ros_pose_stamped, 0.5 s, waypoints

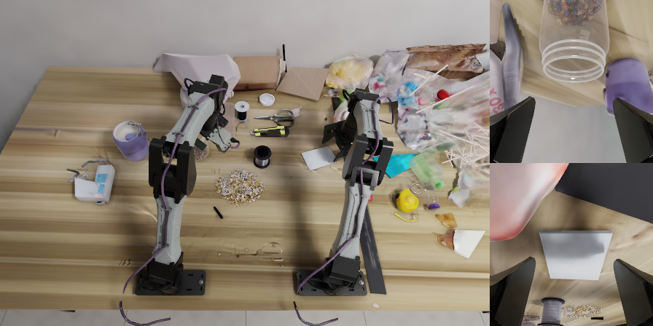R 470 -308 36, 0 3 -100, -95 -32 -1, 87. L 476 200 150, 21 27 -94, -82 57 -2, 87. Camera -165 36 926, 54 -2 -84, 0 -100 2
right_pose: {position: {x: 0.4699, y: -0.3082, z: 0.0364}, orientation: {x: -0.811, y: 0.585, z: 0.009, w: 0.014}}
right_gripper: {position: 0.0870}
left_pose: {position: {x: 0.4756, y: 0.1996, z: 0.1501}, orientation: {x: -0.459, y: 0.871, z: 0.074, w: 0.158}}
left_gripper: {position: 0.0870}

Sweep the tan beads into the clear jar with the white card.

right_pose: {position: {x: 0.4704, y: -0.3075, z: 0.0219}, orientation: {x: -0.809, y: 0.587, z: 0.020, w: 0.006}}
left_pose: {position: {x: 0.4761, y: 0.1970, z: 0.1265}, orientation: {x: -0.458, y: 0.872, z: 0.080, w: 0.151}}
